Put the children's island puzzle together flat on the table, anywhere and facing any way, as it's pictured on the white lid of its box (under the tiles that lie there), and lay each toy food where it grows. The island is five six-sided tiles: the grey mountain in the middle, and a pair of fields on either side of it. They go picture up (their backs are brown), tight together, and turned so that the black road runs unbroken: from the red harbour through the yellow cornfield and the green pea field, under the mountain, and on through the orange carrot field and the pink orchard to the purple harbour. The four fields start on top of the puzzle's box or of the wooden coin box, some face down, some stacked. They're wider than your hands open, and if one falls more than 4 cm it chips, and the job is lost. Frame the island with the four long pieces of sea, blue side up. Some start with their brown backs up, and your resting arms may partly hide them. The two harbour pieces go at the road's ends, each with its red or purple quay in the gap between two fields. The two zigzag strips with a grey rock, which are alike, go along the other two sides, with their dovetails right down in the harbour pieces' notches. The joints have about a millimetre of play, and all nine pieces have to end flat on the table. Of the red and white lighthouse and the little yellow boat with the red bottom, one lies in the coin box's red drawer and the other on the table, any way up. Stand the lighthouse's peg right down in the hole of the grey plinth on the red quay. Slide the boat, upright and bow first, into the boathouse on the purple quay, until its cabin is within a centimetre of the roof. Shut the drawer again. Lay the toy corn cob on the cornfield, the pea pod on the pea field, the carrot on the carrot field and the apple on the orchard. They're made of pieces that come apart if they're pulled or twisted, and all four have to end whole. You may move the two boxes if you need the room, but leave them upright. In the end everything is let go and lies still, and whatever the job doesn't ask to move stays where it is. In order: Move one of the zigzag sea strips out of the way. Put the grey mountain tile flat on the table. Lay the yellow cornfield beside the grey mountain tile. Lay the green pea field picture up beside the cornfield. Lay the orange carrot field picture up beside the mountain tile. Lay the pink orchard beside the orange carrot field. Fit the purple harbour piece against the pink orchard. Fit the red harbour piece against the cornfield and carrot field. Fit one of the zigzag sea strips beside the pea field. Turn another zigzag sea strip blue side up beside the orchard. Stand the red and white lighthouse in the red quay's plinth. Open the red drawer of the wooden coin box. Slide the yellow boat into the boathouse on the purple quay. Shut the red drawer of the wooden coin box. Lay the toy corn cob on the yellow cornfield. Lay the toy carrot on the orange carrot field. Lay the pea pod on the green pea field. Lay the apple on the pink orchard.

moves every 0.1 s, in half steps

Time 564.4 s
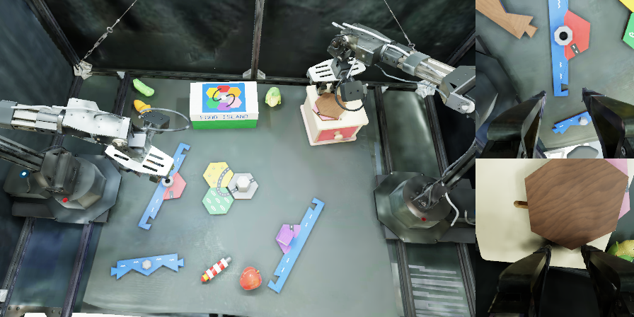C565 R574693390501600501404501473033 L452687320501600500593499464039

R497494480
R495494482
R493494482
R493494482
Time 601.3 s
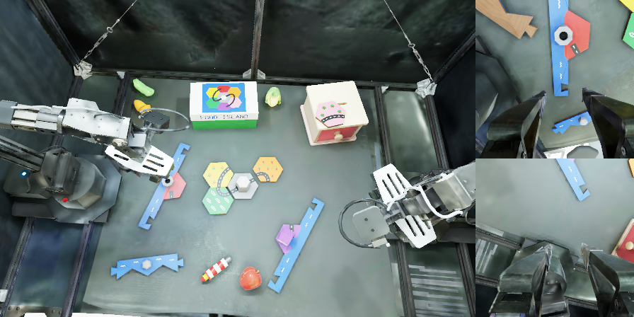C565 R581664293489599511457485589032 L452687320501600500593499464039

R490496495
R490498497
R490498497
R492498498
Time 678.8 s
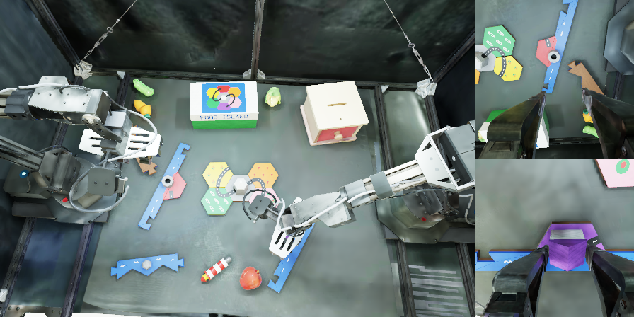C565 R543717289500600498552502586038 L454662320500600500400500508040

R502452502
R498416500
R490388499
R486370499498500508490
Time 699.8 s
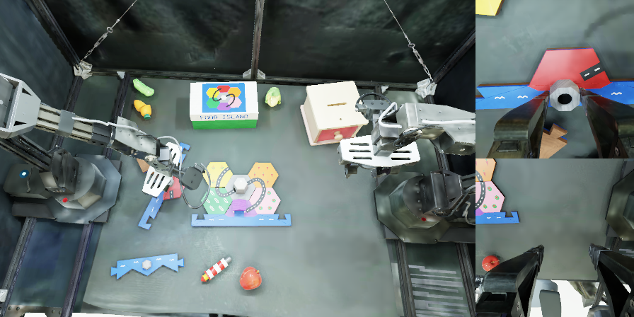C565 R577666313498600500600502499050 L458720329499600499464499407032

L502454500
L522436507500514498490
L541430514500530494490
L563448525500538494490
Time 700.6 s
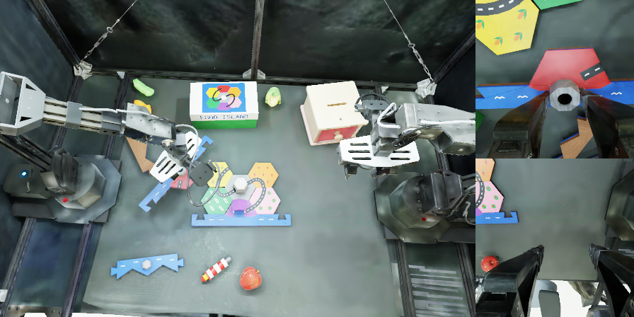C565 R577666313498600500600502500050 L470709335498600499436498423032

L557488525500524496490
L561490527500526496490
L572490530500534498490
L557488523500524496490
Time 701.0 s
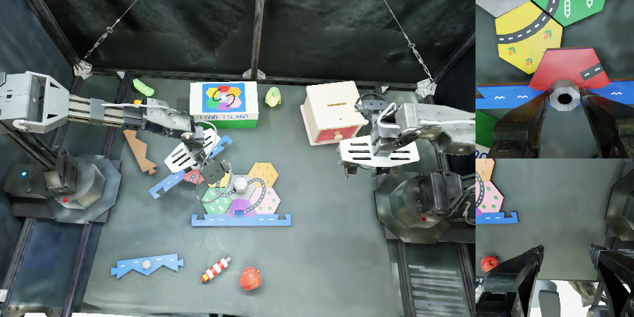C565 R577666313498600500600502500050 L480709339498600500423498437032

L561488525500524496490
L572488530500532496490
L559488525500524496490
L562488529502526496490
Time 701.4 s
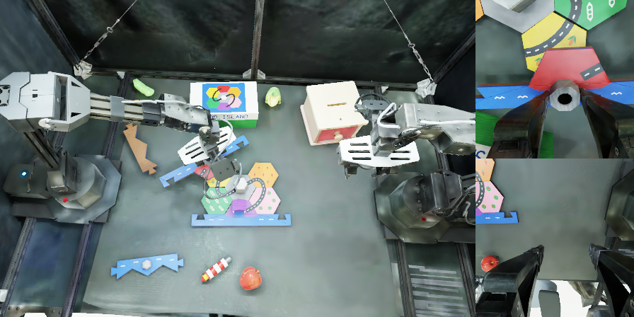C565 R577666313498600500600502500050 L489710343497600500413497451032

L572486532500534494490
L555486525500526494490
L560486529500526494490
L572488532500532496490
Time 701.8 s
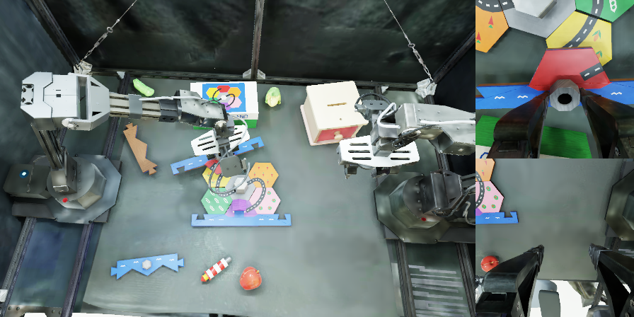C565 R577666313498600500600502500050 L499710347498600500405498469032

L557486525502524496490
L558488527502524494490
L561490527500530494490
L558490527500526494490
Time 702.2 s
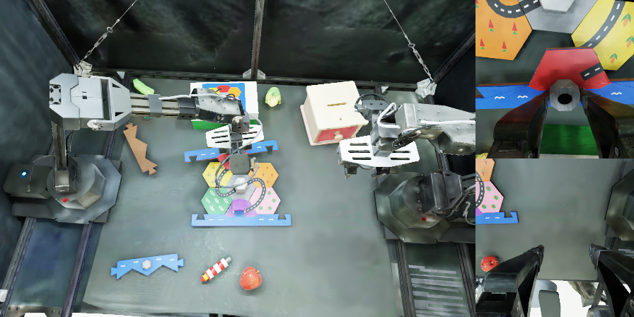C565 R577666313498600500600502500050 L508712351497600500401498486032

L541500520500520496490
L529508515502518496490
L525510511502516494490
L522504509502514494490
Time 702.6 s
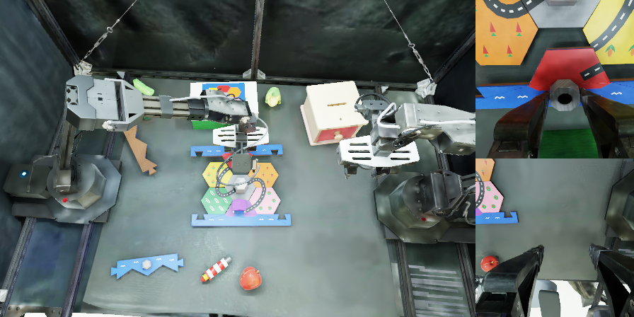C565 R577666313498600500600502500050 L511716352497600500400497497032

L518498507502508494490
L516496507502504494490
L514494505502502494490
L512496505500502494490
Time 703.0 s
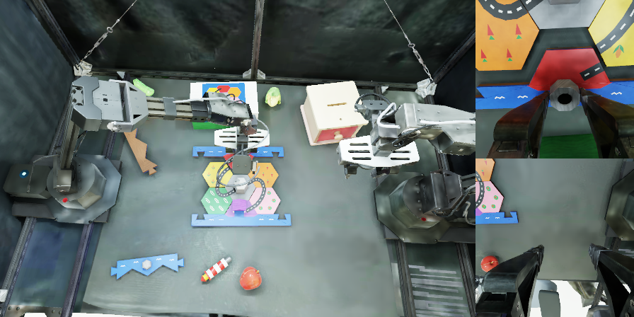C565 R577666313498600500600502500050 L512719353497600500400497499032

L510496505
L508498504
L506494504
L504492502
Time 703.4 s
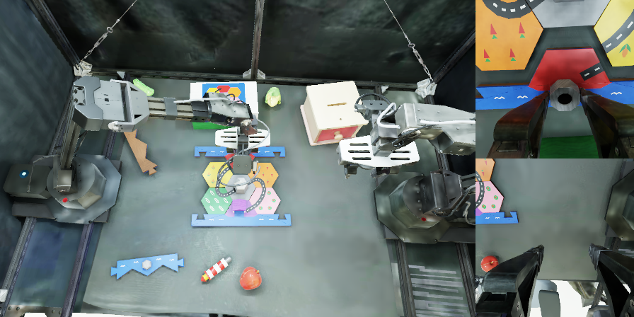C565 R577666313498600500600502500050 L513720353499600500400499500032

L504492502
L504492502
L504492502
L502492502
L502494502
L502494502
L502494502
L502494502
L502494494
L503496484498500500490
L503494478
L501496476
L502494470
L502494466
L502494468
L502494464
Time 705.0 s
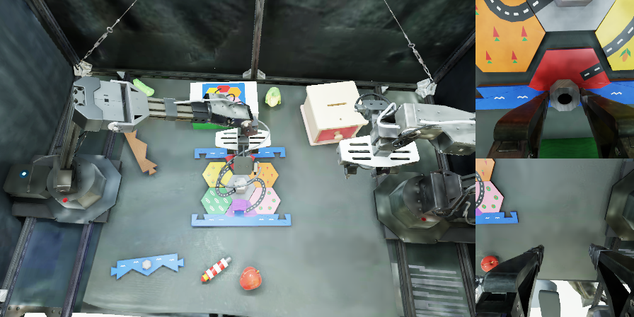C565 R577666313498600500600502500050 L513720352499600500400499498032

L502494460
L502496462
L502494466
L503494472
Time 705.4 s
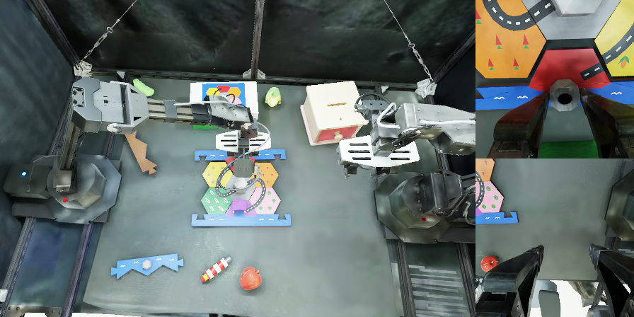C565 R577666313498600500600502500050 L513720350499600500400499498032

L501494474
L501494476
L501494476
L501494482
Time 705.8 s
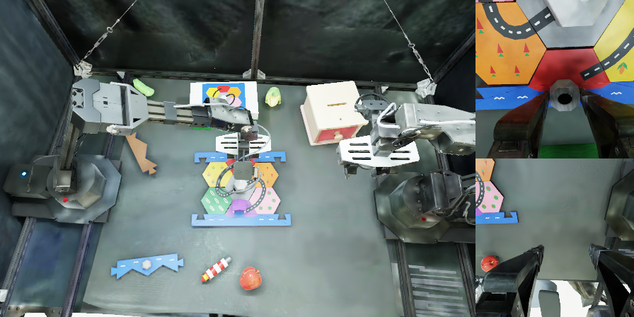C565 R577666313498600500600502500050 L513720348499600499400499499032

L501494488
L500494494
L500496496
L502496498
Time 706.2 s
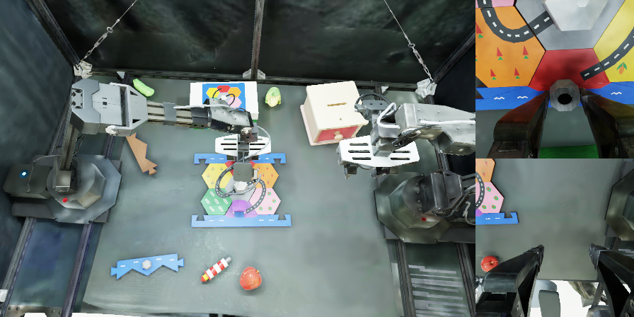C565 R577666313498600500600502500050 L513720347498600499400498499032

L502496498
L502496500
L502496502
L502494504
L500496504
L502498504
L502496504
L502498504
L502498504
L502498504
L502498504
L502498504
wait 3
L502498508
L501498512
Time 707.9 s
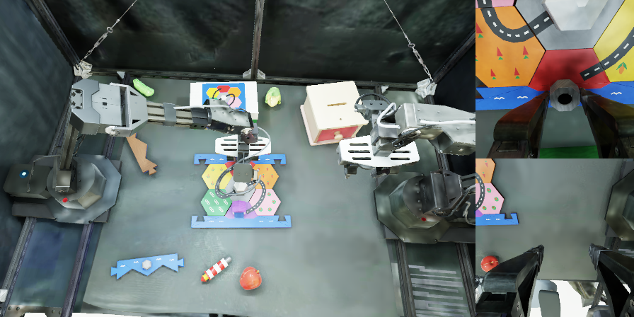C565 R577666313498600500600502500050 L513720347498600499400498500032

L501498510
L500498508
L500498508
L500498508
L500498508
L500498508
L500498508
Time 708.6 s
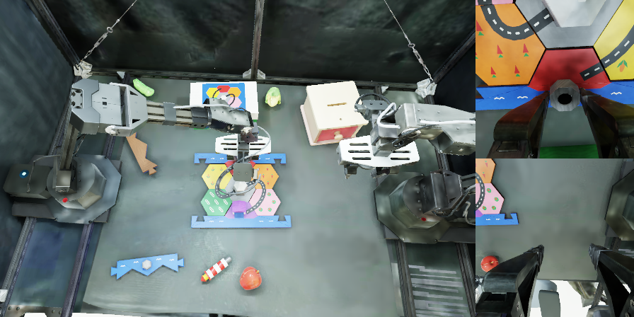C565 R577666313498600500600502500050 L513719347499600499400499500032

L500498506
hold
hold
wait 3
L500500500500500500514
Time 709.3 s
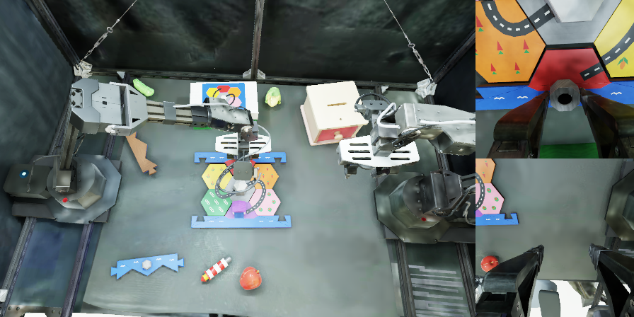C565 R577666313498600500600502500050 L513719348499600499400499500032

L500502500500500500514
L500502500500500500511
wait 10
L498496500
L500488500
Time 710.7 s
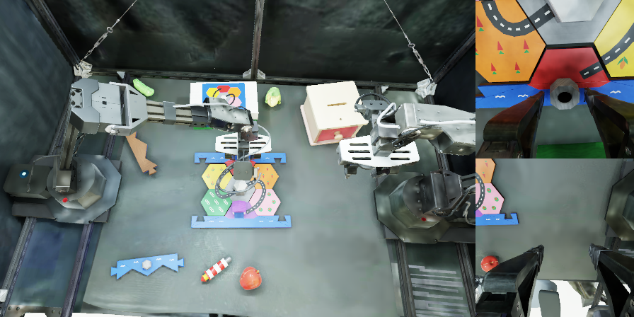C565 R577666313498600500600502500050 L513719348499600499400499500044

L500484500
L502480500
L502458500
L500440498
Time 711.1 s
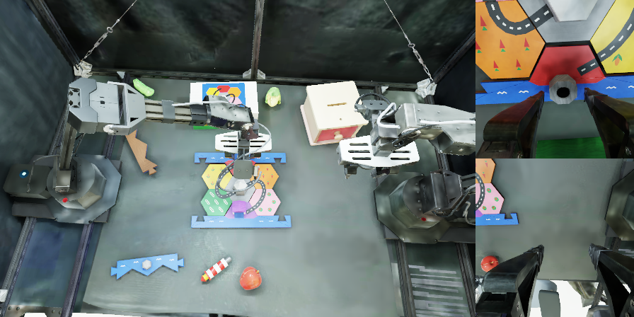C565 R577666313498600500600502500050 L513715348498600499400498500044

L475444483
L452458466500496498500
L456480468
L452494458
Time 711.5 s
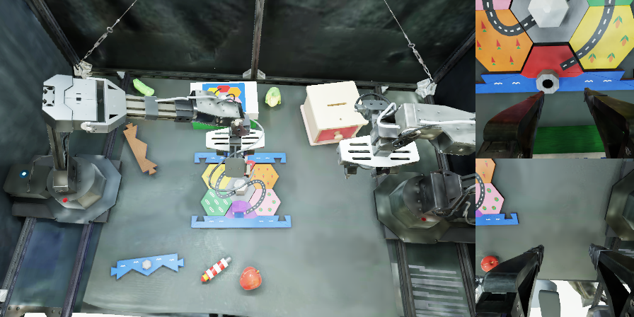C565 R577666313498600500600502500050 L507708345499600499400499498044

L441498451
L433498445500498502500
L431498444
L425500444
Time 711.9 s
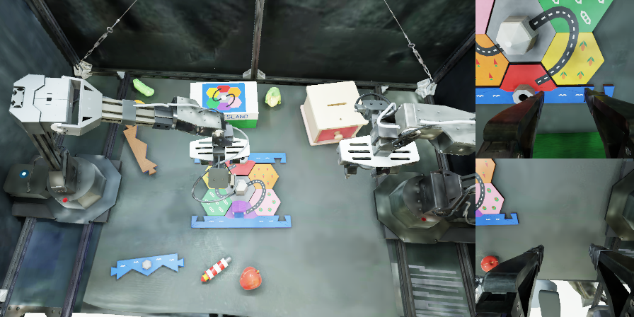C565 R577666313498600500600502500050 L497707337500600500400500497044

L427502448500498502500
L427502446
L427504444
L427504446500498502500
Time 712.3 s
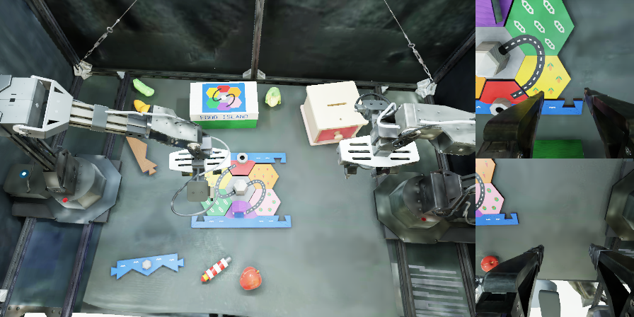C565 R577666313498600500600502500050 L485705329501600500400501495044

L427504444
L427506442
L429508444500500506500
L433508439
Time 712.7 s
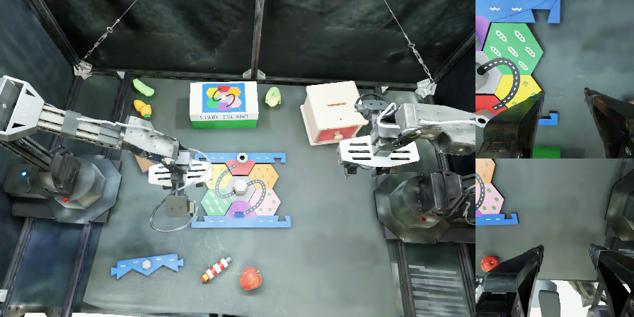C565 R577666313498600500600502500050 L475704320501600500400501493044

L435510437500498504500
L435510437
L438510433500498506505
L442512431500500506505
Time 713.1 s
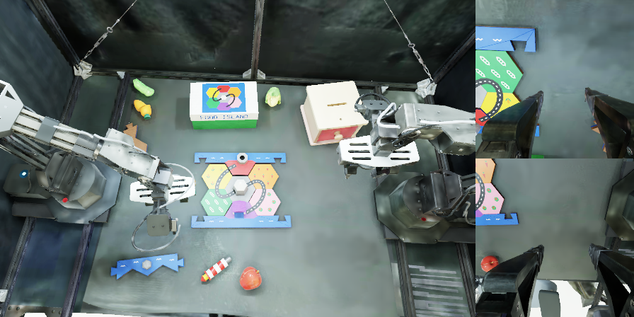C565 R577666313498600500600502500050 L466703309502600499400502491047

L444512431502500506500
L450514429502500506500
L454514424502500506500
L458514426502500506500
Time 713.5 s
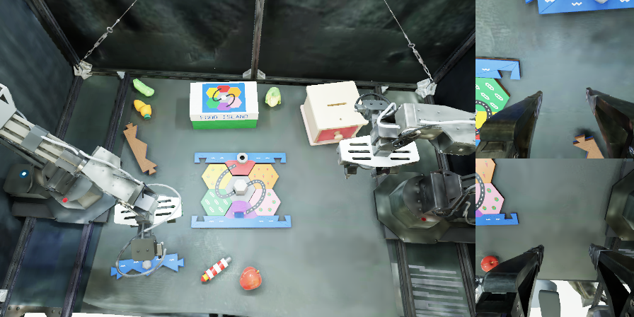C565 R577666313498600500600502500050 L459703296502600499401502489048

L462514426502500506500
L466514426504500506500
L472512427
L479512449
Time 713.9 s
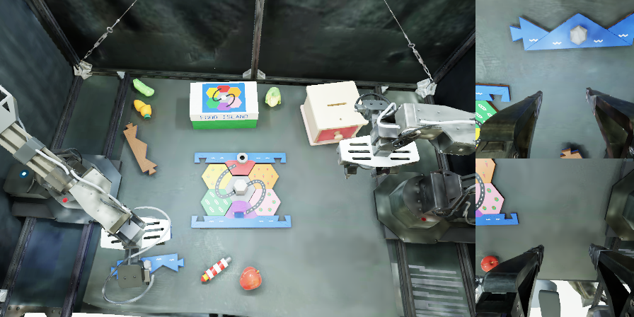C565 R577666313498600500600502500050 L454703283501600499401501489048

L484514459502500504500
L488514463
L486514461
L486512465
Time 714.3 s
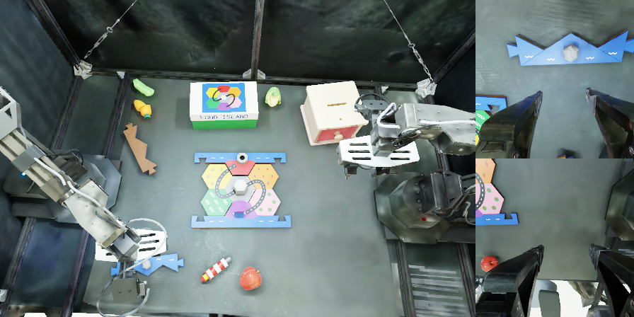C565 R577666313498600500600502500050 L452703277501600499401501488048

L488512471
L491512476
L491514478
L489514481504498504500
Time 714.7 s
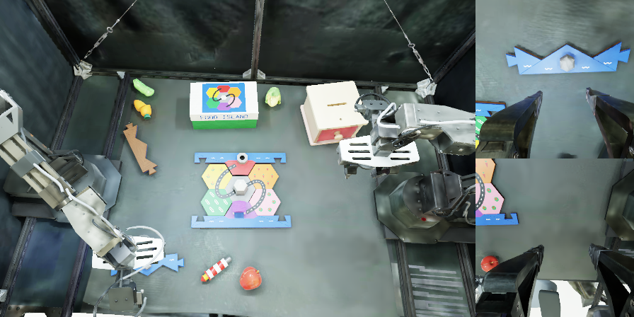C565 R577666313498600500600502500050 L451703274501600498401501488048

L489514481504498504500
L491514482
L493512488
L494512494
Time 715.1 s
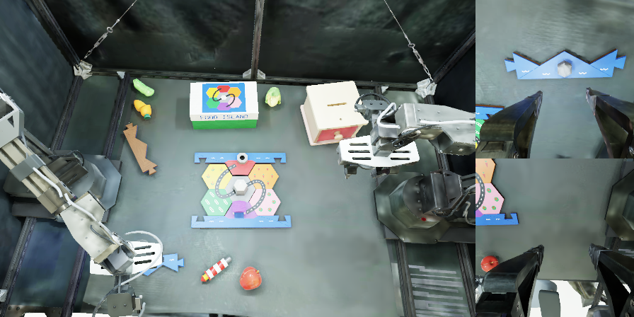C565 R577666313498600500600502500050 L451703271501600498401501487048

L494514496
L494514496
L494514496
L496510498
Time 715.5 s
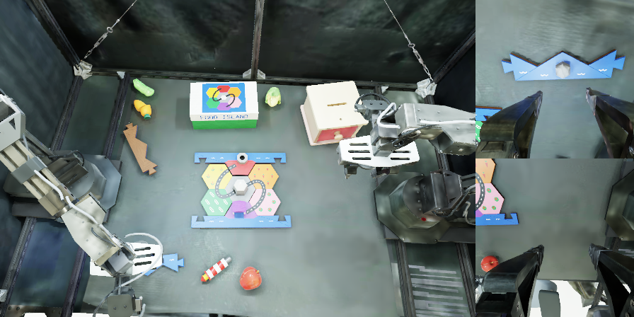C565 R577666313498600500600502500050 L450704271500600500401500487048

L498504500
hold
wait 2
L500524498
L500544498
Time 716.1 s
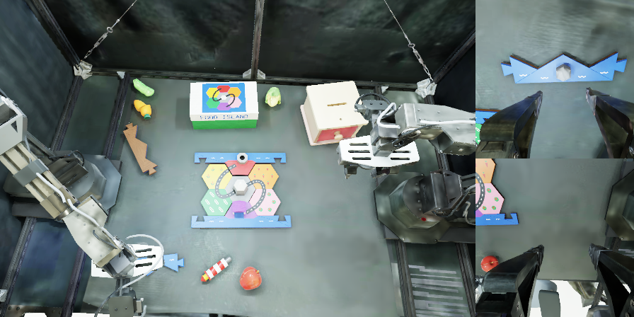C565 R577666313498600500600502500050 L451706270500600500401500487048

L496548502
L492546506
L494540506
L494536506
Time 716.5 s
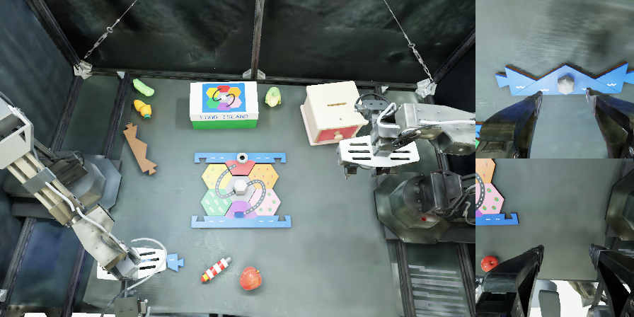C565 R577666313498600500600502500050 L451713270501600499401500487048

L492530508
L490526509
L492524508
L492520508
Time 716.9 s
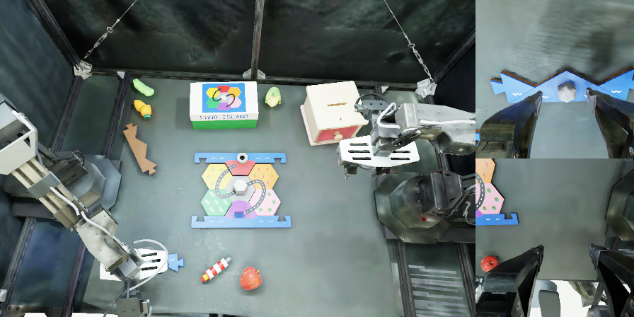C565 R577666313498600500600502500050 L451717270501600499401500487048

L493520510
L493520510
L492516508
L493510510
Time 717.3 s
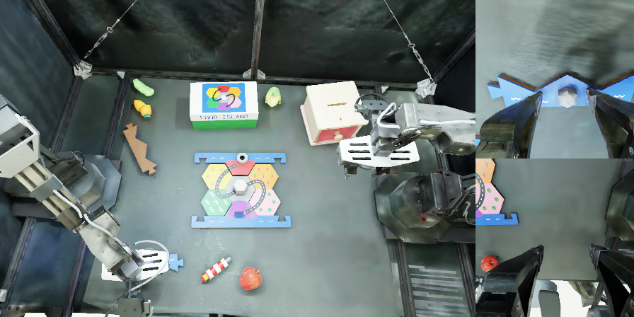C565 R577666313498600500600502500050 L451719270501600499401500487048

L492506508
L491506511
L493506510
L492504508
L494502506
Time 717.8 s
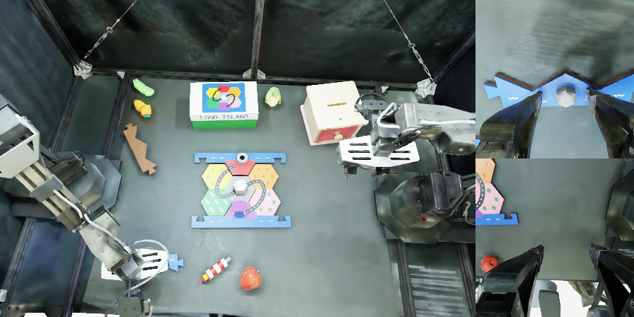C565 R577666313498600500600502500050 L450720270500600500401500487048

L496502504
hold
hold
hold
L500500500500502500460
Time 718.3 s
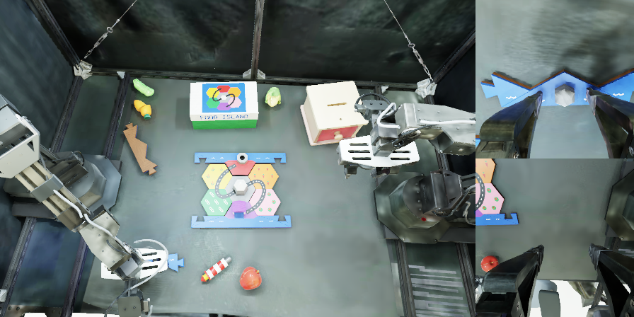C565 R577666313498600500600502500050 L450720271500600500401500487041

L500500500500502500460
L500500500500500500465
L500500500500500500479
L500500500500500500479
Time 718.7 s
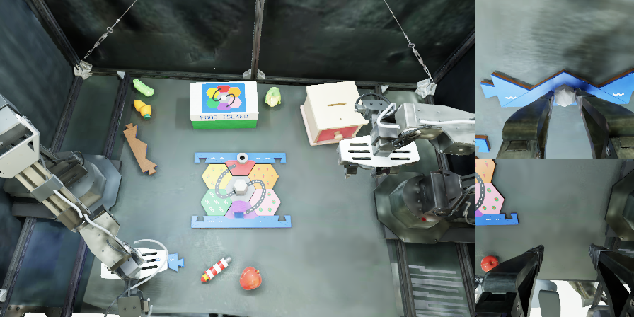C565 R577666313498600500600502500050 L450720271500600500401500487022

L500500500500502500479
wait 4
L500478502
L502454502
L508436506502486502490
L518428507502472504490
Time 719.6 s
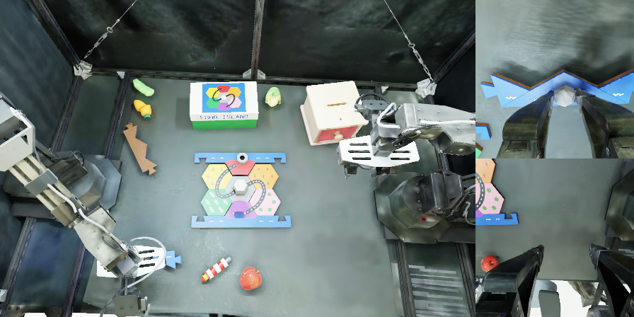C565 R577666313498600500600502500050 L449714272497600503401497485022

L531444526504460504490
L540462544504456506490
L547474556504454506490
L549480557504454506490
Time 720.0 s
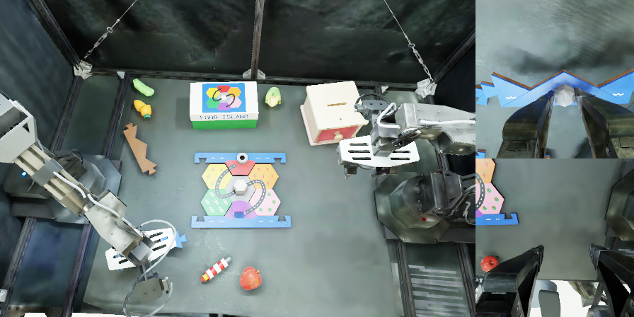C565 R577666313498600500600502500050 L454708281491599506408494460022

L547486558506454506490
L547490558506456508490
L545494560506456508490
L545496562506454508490
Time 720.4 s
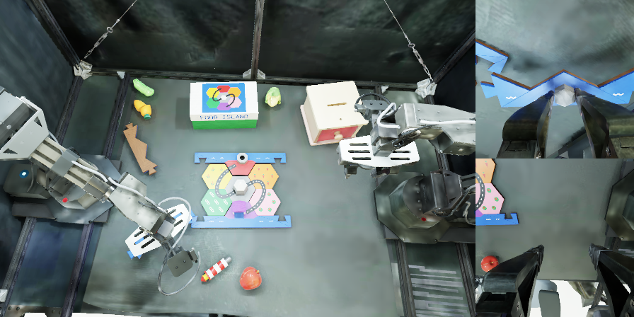C565 R577666313498600500600502500050 L460707292484598507422492438022

L545494562506454508490
L547494562508456508490
L545496562508456508490
L545498562508456508490
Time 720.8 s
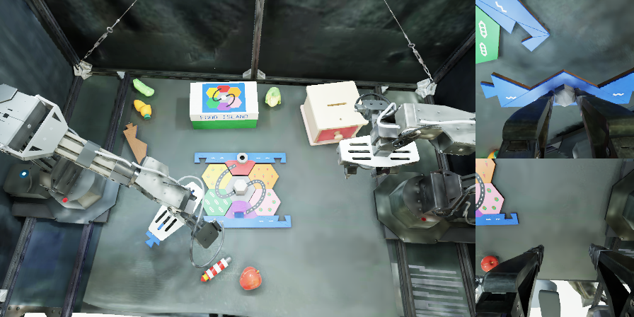C565 R577666313498600500600502500050 L467707303477597507442492419022

L545498564508456506490
L546498566508456506490
L546498566508456508490
L545500564508456508490
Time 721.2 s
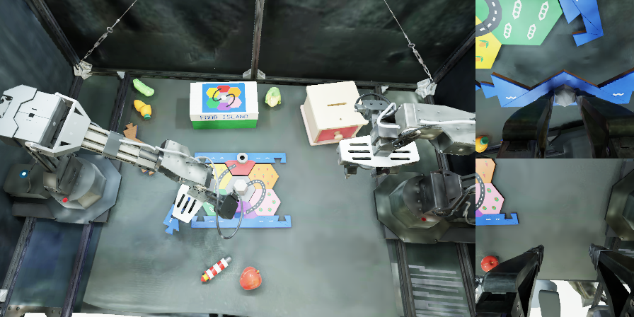C565 R577666313498600500600502500050 L473708314470595505465494406022

L534498542504470504490
L530500538504474502490
L530502536504476502490
L530502538506474504490
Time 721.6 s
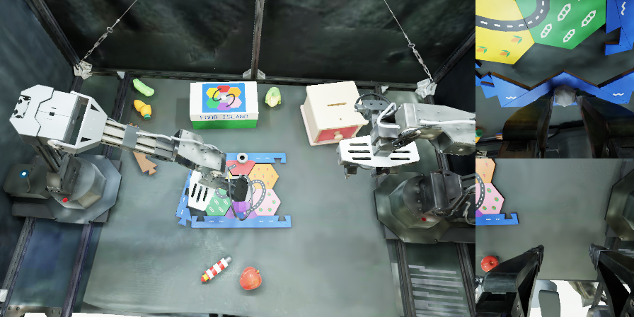C565 R577666313498600500600502500050 L477709320466594503480495402022

L524500531504480502490
L517506521504482500490
L515510513504484500490
L515512511504484500490
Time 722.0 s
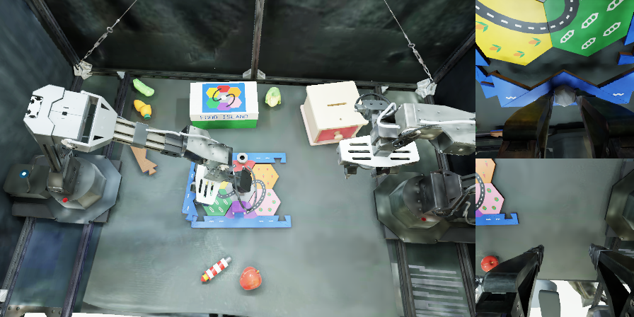C565 R577666313498600500600502500050 L478711323463593501490497401022

L515510511502486500490
L515510511502486500490
L513510511502486500490
L515510511504486498490
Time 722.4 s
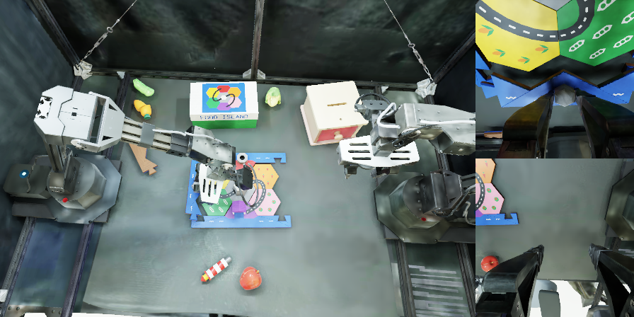C565 R577666313498600500600502500050 L479714324461592500497498400022

L513504509502490498490
L512498507502494498490
L510494505500494496490
L510494505
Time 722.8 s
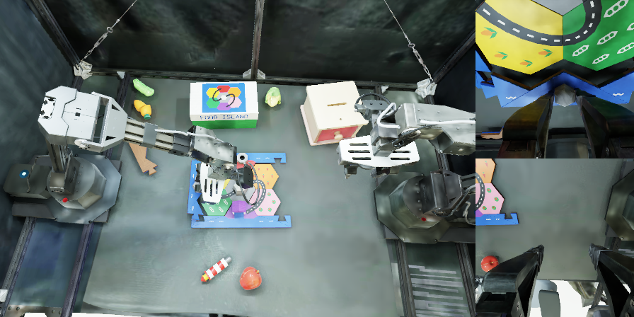C565 R577666313498600500600502500050 L479715324461592499499499400022

L508494506
L508494506
L508494504
L506496502
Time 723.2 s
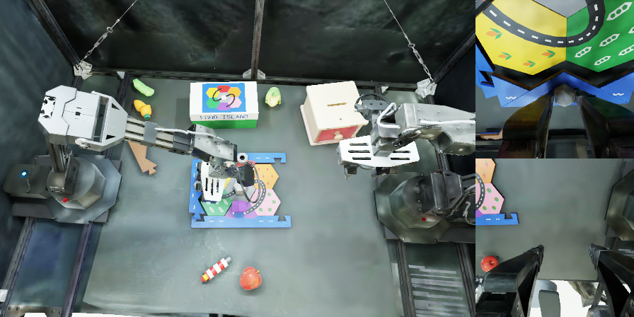C565 R577666313498600500600502500050 L480714325462593499501499400022

L504496502
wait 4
L500502498
L500506498
L500510498
L498512498
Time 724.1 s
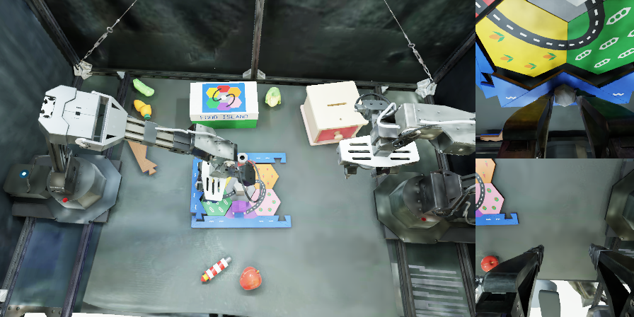C565 R577666313498600500600502500050 L481715325464593499501499400022

L496516498
L494518496
L492516496
L490516499
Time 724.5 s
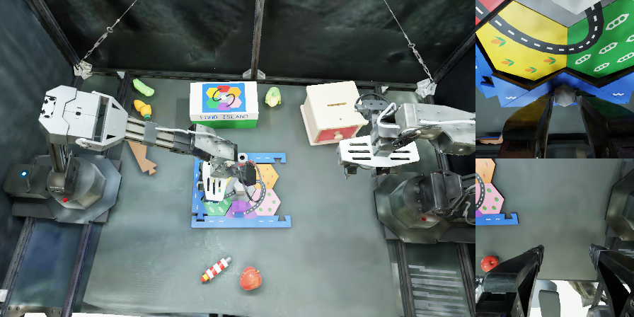C565 R577666313498600500600502500050 L482715325465594499501499400022

L488514499
L488514499
L488514499
L488514497
L490510499
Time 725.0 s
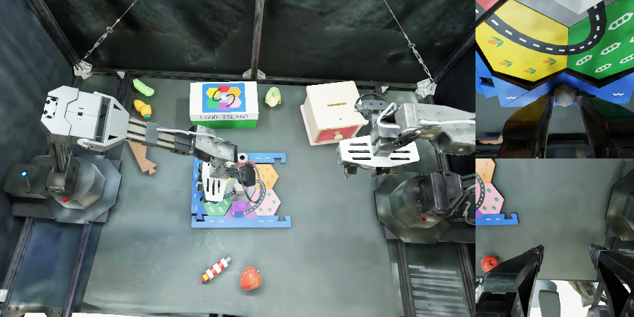C565 R577666313498600500600502500050 L481716325464593499501499400022

L494506498
L498504498
hold
hold
